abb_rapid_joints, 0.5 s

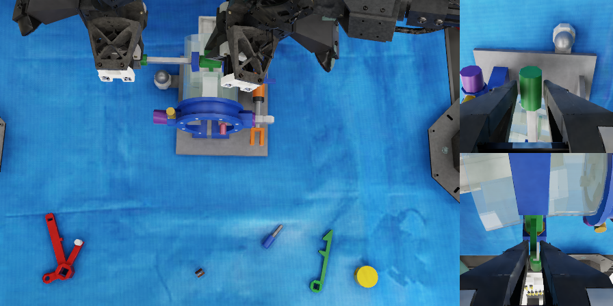R joints -16 9 6 9 46 160, 114 9 194, 2 49 -87, -100 2 -1, 4. L joints 24 3 16 -8 72 -153, 117 130 164, -12 -6 -99, 99 -2 -12, 15. Camera -168 -2 809, 21 -2 -98, 1 -100 2
T_ROB_R: MoveAbsJ [-15.8,8.9,6.4,9.0,46.5,160.4], vmax, fine, tool0;
T_ROB_R: g_MoveTo 4.3;
T_ROB_L: MoveAbsJ [23.6,2.6,15.9,-8.4,71.5,-152.7], vmax, fine, tool0;
T_ROB_L: g_MoveTo 14.7;

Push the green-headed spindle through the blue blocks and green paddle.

T_ROB_R: g_MoveTo 0.0;
T_ROB_L: MoveAbsJ [22.7,4.8,13.1,-8.4,72.2,-153.4], vmax, fine, tool0;
T_ROB_L: g_MoveTo 0.0;
